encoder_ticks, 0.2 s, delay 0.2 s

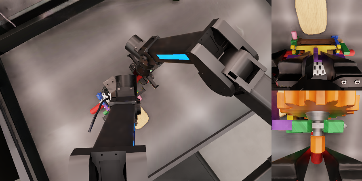R joints 13 176 119 -28 -16 102, 455 -97 34, -1 26 -96, 100 3 0, 23. L joints -34 154 89 -13 -9 -32, 396 16 100, 23 1 -97, 0 100 1, 21. Camera 298 22 767, 16 -11 -98, -58 -81 -1
2191,4051,3397,1726,1870,3211,23,1665,3802,3064,1901,1945,1686,21

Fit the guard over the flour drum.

2191,4051,3397,1725,1870,3211,0,1667,3799,3054,1917,1943,1686,21
